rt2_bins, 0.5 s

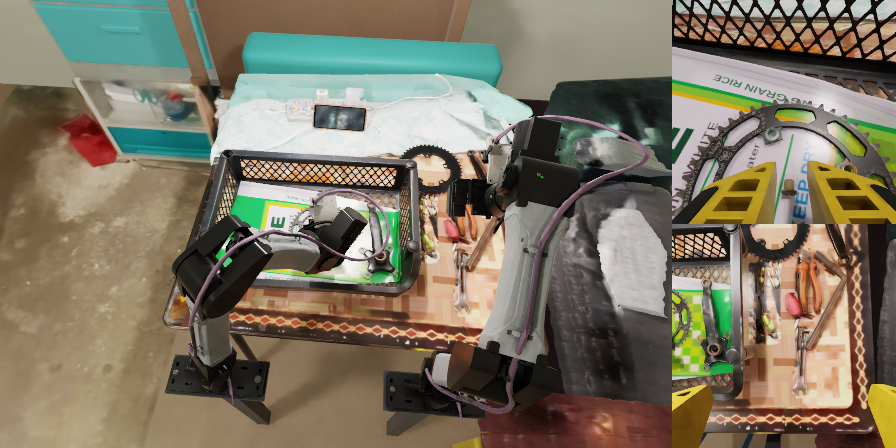R 278 -276 304, 49 -2 -87, 0 -100 2, 94. L 375 36 57, 81 18 -56, 22 -98 0, 18. Camera -167 -31 922, 53 3 -85, 7 -100 1

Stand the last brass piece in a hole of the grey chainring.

0 128 128 128 128 128 128 0 128 128 127 128 128 128 205
